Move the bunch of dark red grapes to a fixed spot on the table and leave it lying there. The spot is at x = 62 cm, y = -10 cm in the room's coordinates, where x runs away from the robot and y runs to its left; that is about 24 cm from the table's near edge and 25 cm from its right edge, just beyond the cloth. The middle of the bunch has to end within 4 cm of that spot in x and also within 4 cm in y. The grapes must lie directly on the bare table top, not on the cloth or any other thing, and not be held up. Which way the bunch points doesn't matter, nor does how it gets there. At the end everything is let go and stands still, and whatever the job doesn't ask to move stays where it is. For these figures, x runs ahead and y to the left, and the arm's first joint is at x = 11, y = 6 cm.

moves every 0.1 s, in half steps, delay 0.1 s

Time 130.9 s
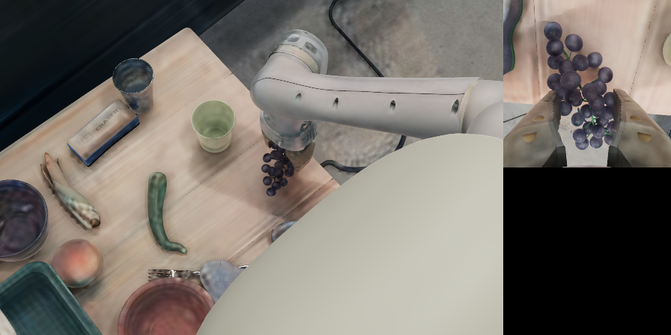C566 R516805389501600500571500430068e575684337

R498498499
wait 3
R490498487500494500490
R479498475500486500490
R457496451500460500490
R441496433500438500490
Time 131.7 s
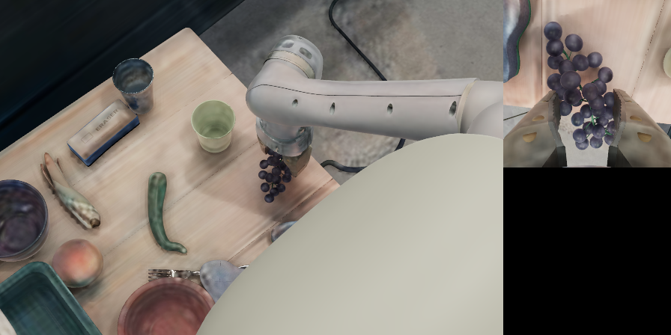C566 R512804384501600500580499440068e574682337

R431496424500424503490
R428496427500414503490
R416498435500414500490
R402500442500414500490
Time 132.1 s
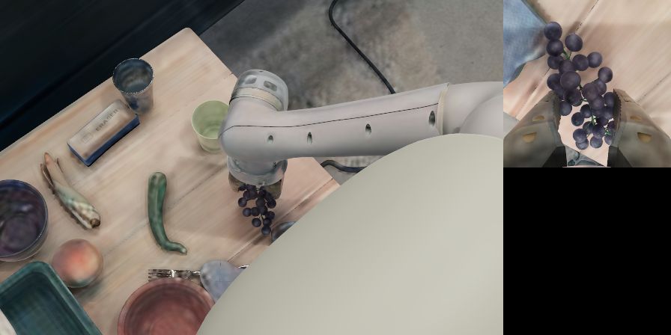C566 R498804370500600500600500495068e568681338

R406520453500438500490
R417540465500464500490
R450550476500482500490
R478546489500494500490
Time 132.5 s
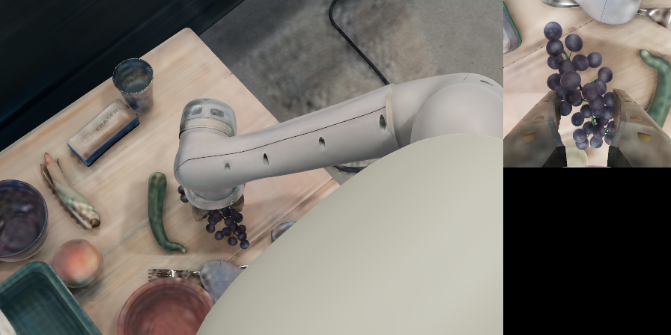C566 R482809362500600500597500526068e558683342

R498536499
R501528498
R500516500500500500518
R499508502500500500518
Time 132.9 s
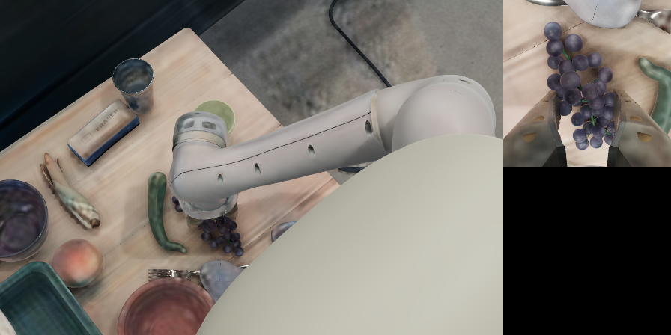C566 R482815362500600500596500526069e555687344

R499502502500500500516
hold
hold
hold
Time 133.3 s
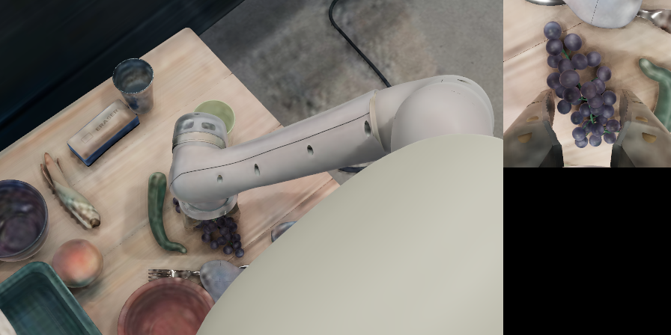C566 R482815362500600500596500526084e555686344

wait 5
R500486500
R500472500
R499436502
R502410501
R502386504
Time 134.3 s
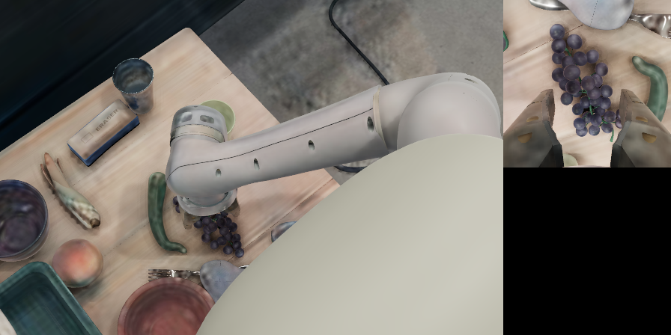C566 R482805361501600499596499527084e557681341

R502376507
R517376520
R534382531
R557412545
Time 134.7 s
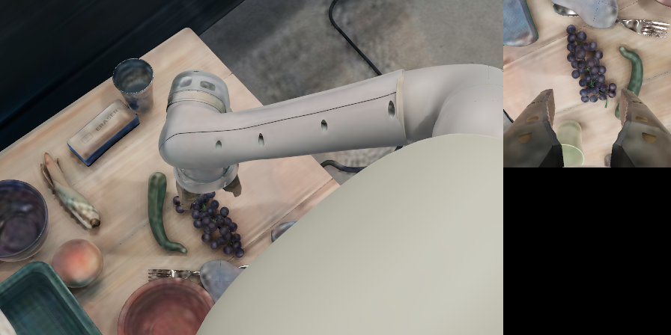C566 R485782364501600499596499527084e562671333

R567440553
R561470543
R545484530
R523494514
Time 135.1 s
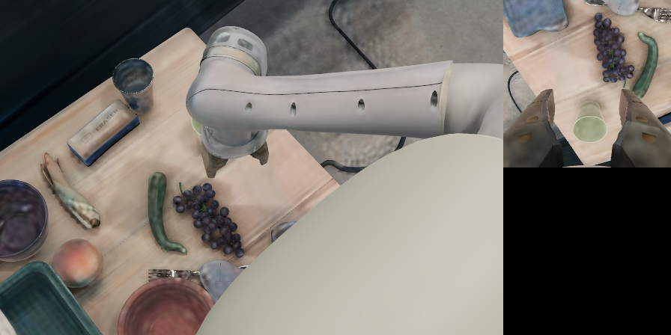C566 R495774372500600500596500527084e569666328

R512496505
R503498500
R503498500
R503498500
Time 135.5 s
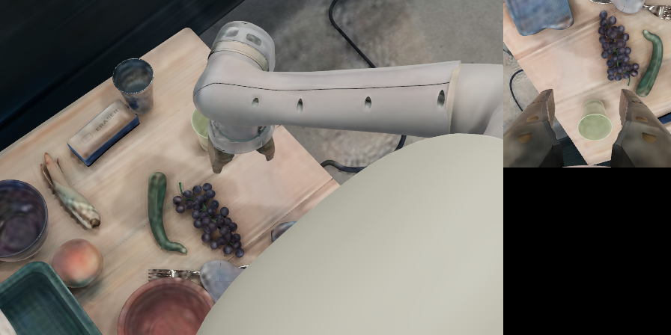C566 R496774373500600500596500527084e570666328

R503498500
R503498500
hold
hold
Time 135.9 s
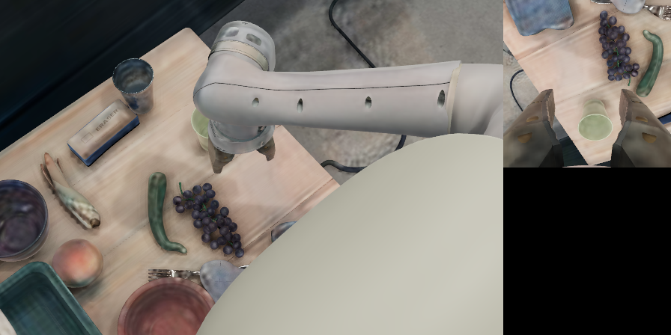C566 R496774373500600500596500526084e570666328

hold
hold
hold
hold
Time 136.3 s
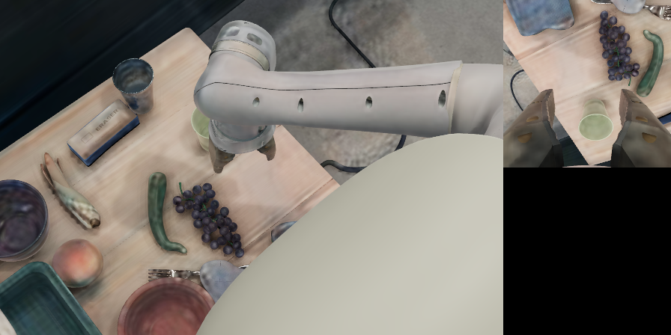C566 R496774373500600500596500526084e570666328

hold
hold
hold
hold
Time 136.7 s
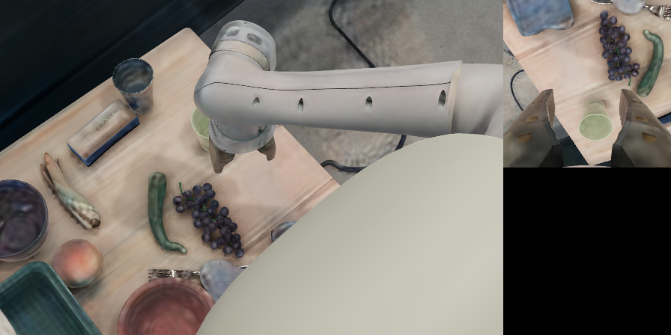C566 R496774373500600500596500526084e570666328

done
